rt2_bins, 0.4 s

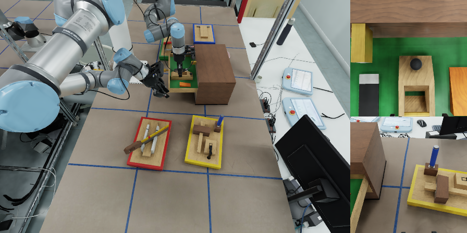R 344 -471 276, 62 4 -79, 7 -100 0, 37. L 410 -183 171, 9 0 -100, 6 -100 1, 64. Camera 415 -1131 1006, -2 57 -82, 100 5 1

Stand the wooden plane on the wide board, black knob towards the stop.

0 128 128 128 128 128 128 149 128 128 125 128 128 128 70
